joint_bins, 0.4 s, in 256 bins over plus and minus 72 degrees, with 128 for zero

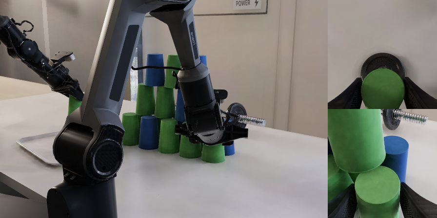R joints -2 116 -38 -40 -52 14, 429 -214 60, 78 45 -44, 50 -87 0, 49. L joints -7 88 -33 -10 -7 5, 367 274 111, 73 -1 -68, -1 -100 0, 46. Camera -298 -728 321, 71 67 -21, 68 -73 0

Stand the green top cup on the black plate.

128 128 128 128 128 128 114 128 144 119 133 122 123 107
